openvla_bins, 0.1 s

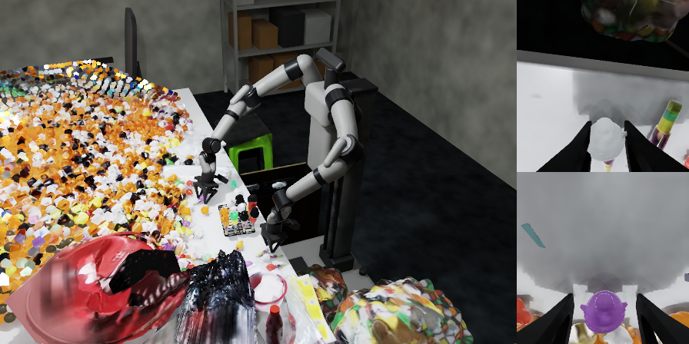R -245 119 1998, -24 90 37, 65 43 -63, 50. L 49 293 1744, -9 85 52, 49 49 -72, 25. Camera 1242, 0 -83 -56

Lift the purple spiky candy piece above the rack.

128 128 128 128 128 128 144 128 128 128 128 128 128 0
